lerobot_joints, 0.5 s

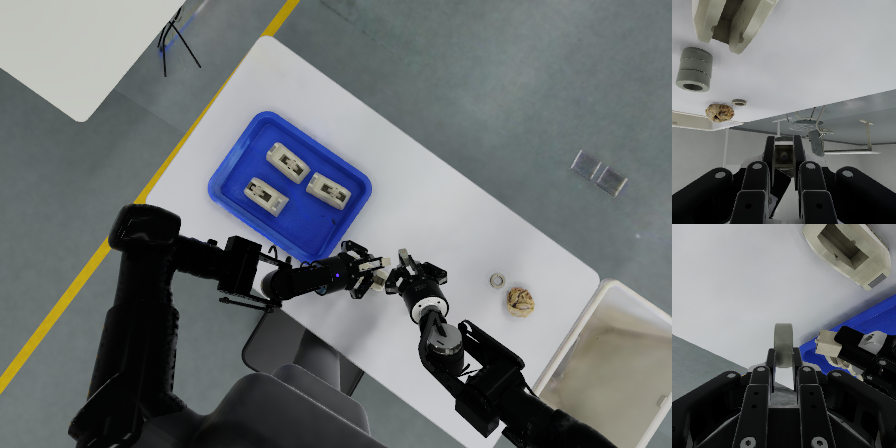R joints 83 -9 -33 92 117 -4 29, 348 -17 175, 35 35 -87, -71 71 0, 18. L joints -39 23 7 -94 121 6 28, 309 32 148, 58 -59 -57, 71 70 -1, 17. Camera 306 148 1003, 3 2 -100, 56 -83 0
{"right_j1.pos": 83.3, "right_j2.pos": -9.4, "right_j3.pos": -32.6, "right_j4.pos": 92.0, "right_j5.pos": 117.4, "right_j6.pos": -4.4, "right_j7.pos": 28.5, "right_grip.pos": 21, "left_j1.pos": -38.6, "left_j2.pos": 23.4, "left_j3.pos": 6.5, "left_j4.pos": -94.3, "left_j5.pos": 121.3, "left_j6.pos": 6.4, "left_j7.pos": 27.5, "left_grip.pos": 19}

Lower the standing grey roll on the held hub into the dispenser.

{"right_j1.pos": 83.3, "right_j2.pos": -9.3, "right_j3.pos": -32.4, "right_j4.pos": 92.1, "right_j5.pos": 117.5, "right_j6.pos": -4.5, "right_j7.pos": 28.7, "right_grip.pos": 0, "left_j1.pos": -39.1, "left_j2.pos": 22.0, "left_j3.pos": 6.1, "left_j4.pos": -93.2, "left_j5.pos": 120.6, "left_j6.pos": 5.8, "left_j7.pos": 27.3, "left_grip.pos": 13}
